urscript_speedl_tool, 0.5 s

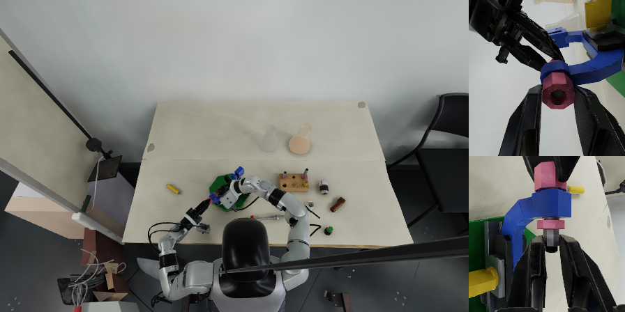R -89 944 420, -77 63 9, -52 -70 48, 12. L -131 949 380, 66 0 75, -18 97 15, 24. Camera 1053, -2 85 53, 100 3 0

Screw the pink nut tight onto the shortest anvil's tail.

speedl(in_tool([0.000, 0.000, 0.000, 0.00, 0.00, 0.00]), a=5) # right
rq_move(255) # right
speedl(in_tool([0.001, 0.000, 0.000, 0.02, 0.01, 0.52]), a=5) # left
rq_move(255) # left
